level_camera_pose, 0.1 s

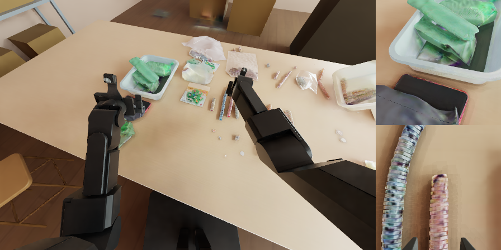R 261 516 499, 16 87 47, 94 0 -33, 29. L -241 365 342, -9 41 91, 99 12 4, 99. Base. Camera 562, 0 86 50, 100 0 0
R565629375516587547594500467029 L440591336491541591599512504099 B500500500

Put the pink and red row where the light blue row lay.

R565630375516586548595501467029
